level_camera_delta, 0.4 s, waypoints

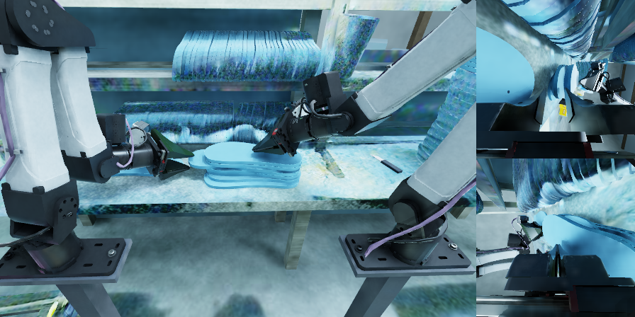R 55 314 520, -71 49 50, 56 83 -2, 0. L -136 361 526, 70 29 65, 39 -92 0, 41. Camera 407, 1 56 83, 100 -1 0

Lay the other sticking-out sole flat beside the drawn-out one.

R503518498498500499500 L522502506504497499499
